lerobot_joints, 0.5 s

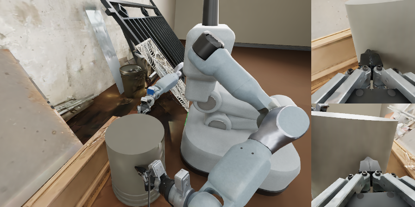R joints -37 66 -41 89 21 10 -27, 303 244 319, 1 99 -14, 99 1 13, 0. L joints 119 -66 -80 -83 -40 -31 69, 182 516 322, 89 -36 -28, -41 -90 -16, 0. Camera 0 819 860, 26 -80 -55, -95 -31 0
{"right_j1.pos": -36.7, "right_j2.pos": 65.7, "right_j3.pos": -41.3, "right_j4.pos": 88.6, "right_j5.pos": 21.4, "right_j6.pos": 10.4, "right_j7.pos": -27.3, "right_grip.pos": 0, "left_j1.pos": 119.4, "left_j2.pos": -66.0, "left_j3.pos": -80.4, "left_j4.pos": -82.8, "left_j5.pos": -39.9, "left_j6.pos": -30.8, "left_j7.pos": 68.5, "left_grip.pos": 0}

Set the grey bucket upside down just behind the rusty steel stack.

{"right_j1.pos": -40.3, "right_j2.pos": 57.1, "right_j3.pos": -38.8, "right_j4.pos": 94.7, "right_j5.pos": 23.5, "right_j6.pos": 15.7, "right_j7.pos": -30.3, "right_grip.pos": 0, "left_j1.pos": 120.3, "left_j2.pos": -68.5, "left_j3.pos": -76.4, "left_j4.pos": -91.0, "left_j5.pos": -37.6, "left_j6.pos": -31.2, "left_j7.pos": 69.4, "left_grip.pos": 0}
